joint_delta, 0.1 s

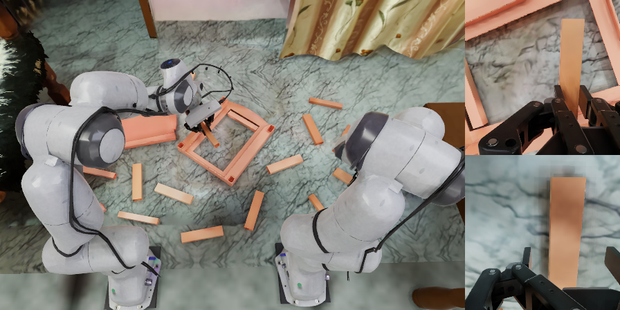R joints -17 7 -22 -156 7 162 -98, 300 -558 39, -1 0 -100, -79 61 0, 81. L joints 4 20 -26 -123 -14 137 -43, 498 43 113, -15 -28 -95, -54 83 -16, 22. Camera -129 -30 1114, 46 -3 -89, -3 -100 2

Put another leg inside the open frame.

R485524523505550515463499 L435552537581569491374478
